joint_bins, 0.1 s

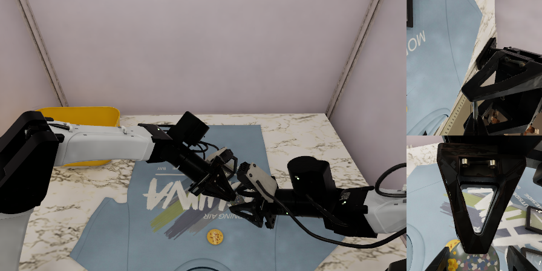R joints 51 74 28 18 -14 -7, 205 -90 133, 37 82 -44, 91 -40 1, 54. L joints -52 119 90 -22 54 -47, 213 -71 142, -39 -79 -48, -16 -46 87, 3. Camera -156 3 642, 77 -1 -64, -1 -100 1

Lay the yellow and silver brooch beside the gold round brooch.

126 117 126 118 126 127 152 128 128 128 128 128 128 0
